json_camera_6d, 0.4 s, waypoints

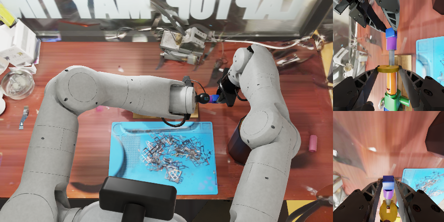R 194 -46 1165, -28 41 87, 1 91 -42, 26. L 92 -53 1141, 22 -9 97, 1 100 9, 52. Camera 1121, 0 -42 -91
{"right": {"position": [0.194, -0.046, 1.165], "rotation": [0.961, 0.108, 0.253, 0.009, 0.907, -0.420], "gripper": 0.026}, "left": {"position": [0.092, -0.053, 1.141], "rotation": [0.975, 0.012, -0.223, 0.007, 0.996, 0.088], "gripper": 0.052}}

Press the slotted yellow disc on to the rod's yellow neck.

{"right": {"position": [0.193, -0.047, 1.165], "rotation": [0.961, 0.108, 0.253, 0.009, 0.907, -0.420], "gripper": 0.000}, "left": {"position": [0.092, -0.051, 1.146], "rotation": [0.975, 0.012, -0.224, 0.007, 0.996, 0.088], "gripper": 0.011}}
